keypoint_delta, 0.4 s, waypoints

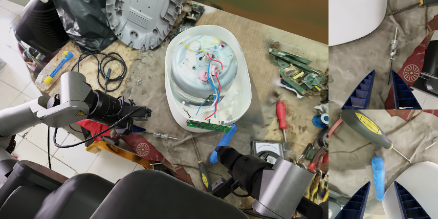R 200 691 80, -12 93 35, -77 -31 56, 48. L -79 708 189, 56 83 -4, -6 -1 -100, 34. Camera 769, 0 95 33, 100 0 0

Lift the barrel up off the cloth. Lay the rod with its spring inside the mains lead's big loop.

R500500500503502497496499502 L544499478493499485507498483
